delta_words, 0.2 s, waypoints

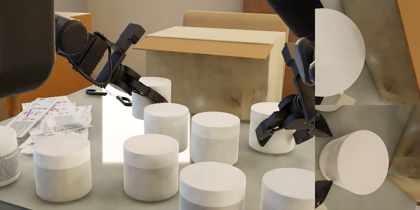R 271 364 914, -12 72 68, 99 0 17, 75. L -3 344 1116, 62 63 46, 59 0 -81, 99. Camera 397, 0 30 95, 100 0 0

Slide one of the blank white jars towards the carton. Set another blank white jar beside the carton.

R right 1 down 1 close 1 L down 2 tipaway 0 close 40
